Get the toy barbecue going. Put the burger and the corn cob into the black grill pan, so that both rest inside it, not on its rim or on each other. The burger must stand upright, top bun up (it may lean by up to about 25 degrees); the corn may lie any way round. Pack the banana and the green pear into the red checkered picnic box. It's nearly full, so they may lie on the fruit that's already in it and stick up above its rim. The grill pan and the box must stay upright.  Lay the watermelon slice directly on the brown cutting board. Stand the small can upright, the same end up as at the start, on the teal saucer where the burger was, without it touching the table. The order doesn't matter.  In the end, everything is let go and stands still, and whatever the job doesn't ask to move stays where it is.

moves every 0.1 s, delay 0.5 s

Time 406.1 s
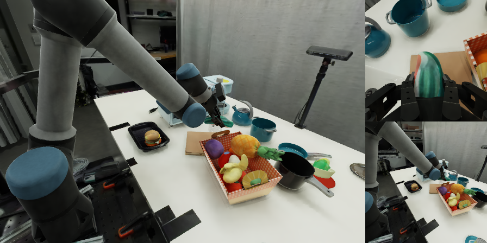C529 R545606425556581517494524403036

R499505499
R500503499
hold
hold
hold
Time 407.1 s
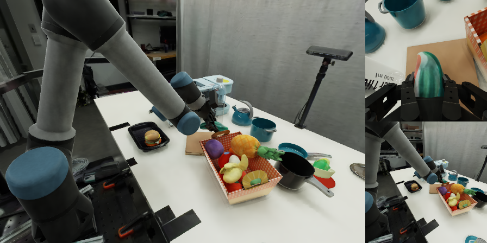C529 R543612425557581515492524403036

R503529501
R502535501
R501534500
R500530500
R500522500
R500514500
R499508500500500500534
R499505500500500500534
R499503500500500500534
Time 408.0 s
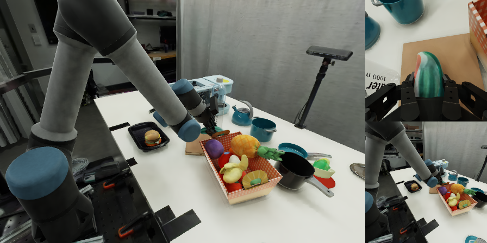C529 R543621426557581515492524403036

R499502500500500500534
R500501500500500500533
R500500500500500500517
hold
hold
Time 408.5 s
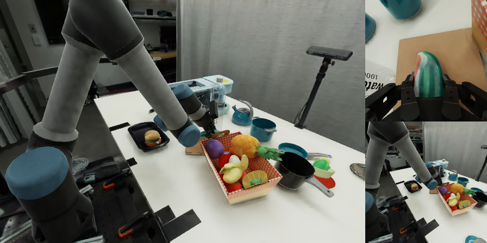C529 R543624426557581515492524403037

hold
hold
hold
hold
hold
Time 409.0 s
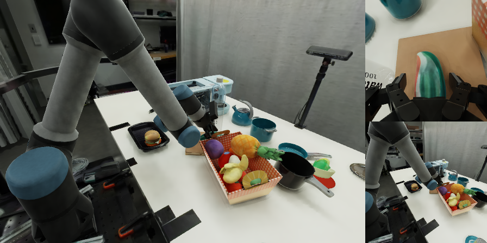C529 R543624425557581515492524403070

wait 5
R494490499
R487480497
R477464493499499500500
R469451490498498501500
R479435488495496503495
R491423487493494505495
R521420485490492507495
R547421484488490509490
R573432481486488511500
R590443478484486512500
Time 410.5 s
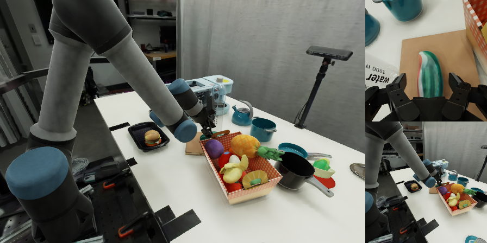C529 R538615424557581515493523403070

R602459473483485514500
R608471470483484515504
R611485465483483516505
R612495461483482517505
R611505456484481517505
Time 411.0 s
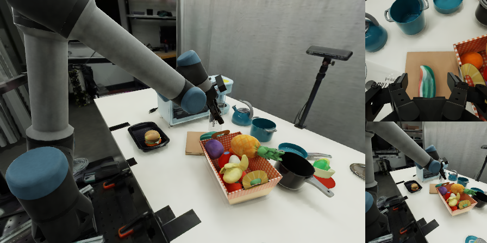C529 R552591419546588510502510400061

R610513453485481518500
R607520448486482518500
R604526444487482517500
R599532441489484516500
R594537439490485515500
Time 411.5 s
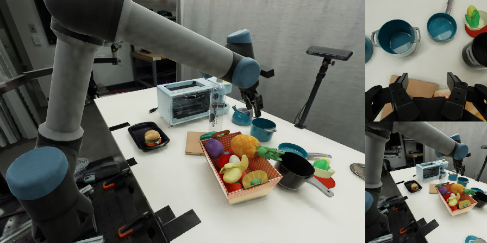C529 R582585409532595501518495402066

R581540442492487513500
R569542446493489511500
R550540458495492508500
R535537468497494506500
R521528479498497504500
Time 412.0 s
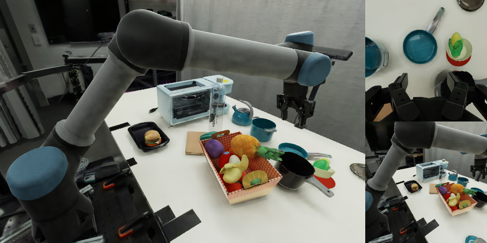C529 R614591393516598492537487408065

R512520487499498503500
R506514493
R503509496
R502507498
R501506498
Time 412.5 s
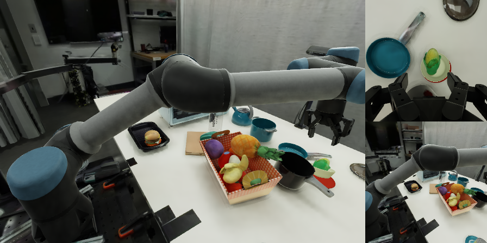C529 R631602379507599488547486413065

R501505499
R500504499
R500502499
hold
hold
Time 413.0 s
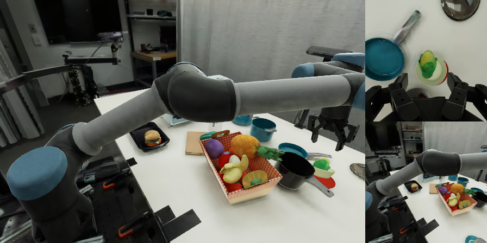C529 R632604378506599488548486413065

hold
hold
hold
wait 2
R500498501
R500498501
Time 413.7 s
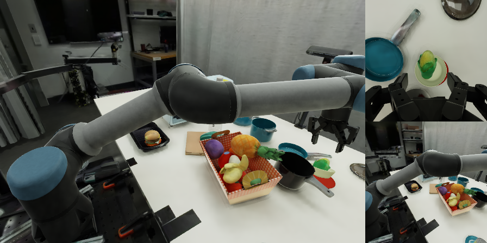C529 R632605378506599488548487413065

R501509499
R502521498
R503536496
R503548494
R503548494
R502546494
R502540495
R501535496
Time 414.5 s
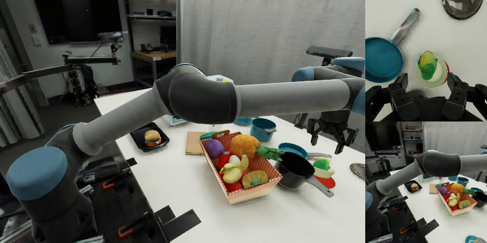C529 R632608378506599488548486413065

R501526497
R500519498
R500513498500500501460
R499508499500500501460
R499505499500500501460
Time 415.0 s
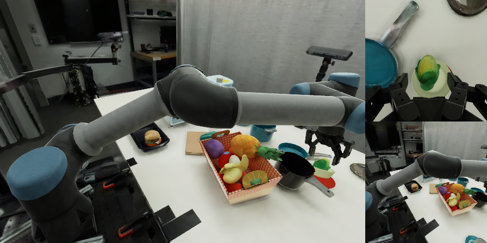C529 R633619376507599488548486413065

R499504500
R499504500500500501460
R499504500500500501460
R499504500500500500460
R500504500500500500460
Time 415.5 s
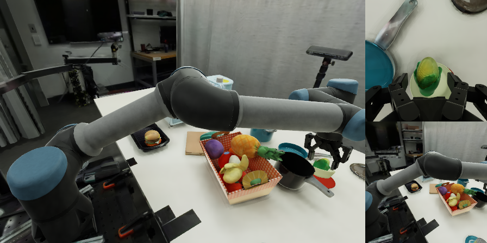C529 R634622376506599488548486413048

R500504500
R499503500
R499503500
R499503500
R499492500
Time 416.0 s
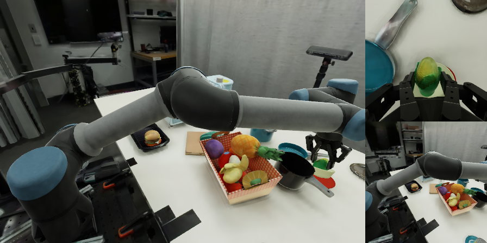C529 R634622376506599488548486413042

R499481500
R497462501
R497444502
R485428511500499501490
R473419521501498501490
R452424533501497501490
R435432543501497500490
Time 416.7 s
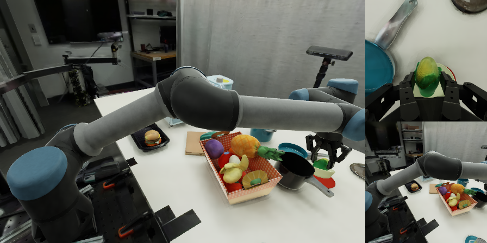C529 R633620376506599488548486413042

R419447548501496500490
R408459551501496500490
R400470550502496501490
R396478549502496501490
R393484547502496501490
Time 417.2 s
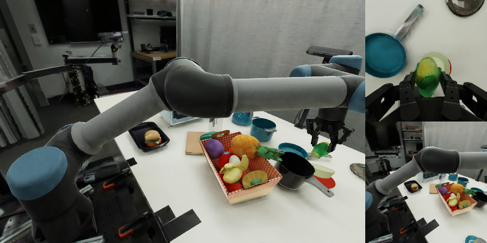C529 R626601381505599488549487414041

R392488545502496501490
R390492543502495501490
R390494541502495501490
R389496540503495501490
R389498538503495501490
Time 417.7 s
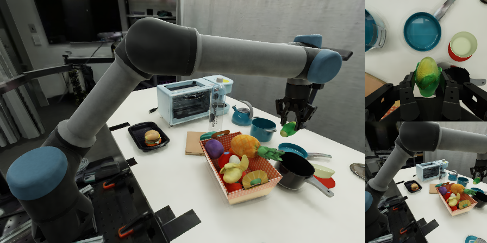C529 R595590398504599490553489416041

R388500537503495501490
R388501536503495501490
R388503535502495501490
R388504535502495501490
R388506534502495501490
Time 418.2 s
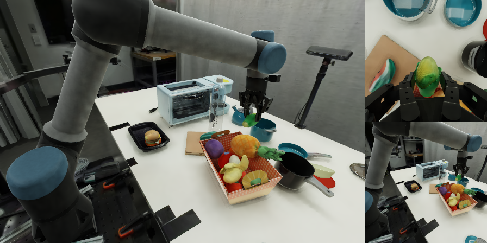C529 R566589409503600492557492418041

R388507534502495501490
R388509533503495501490
R388511533503495501490
R389514533503495501490
R389516533502495501490
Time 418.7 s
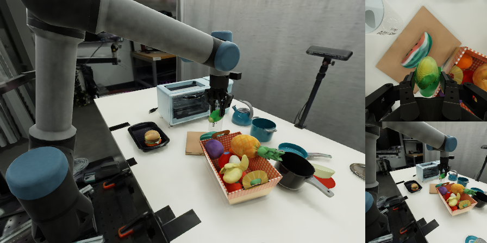C529 R529590422502600495562495421041

R390520533502496501490
R391522533502496501490
R394527533502497501490
R396531532502497501490
R409534529502497501490
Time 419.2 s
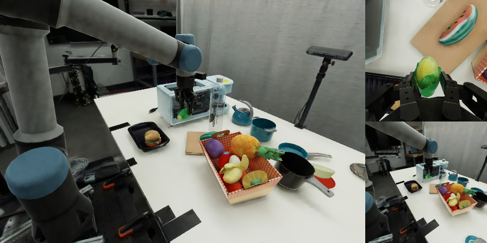C529 R496594433501600497566497425041

R420536526
R441535520
R458533514
R474524509
R485516505
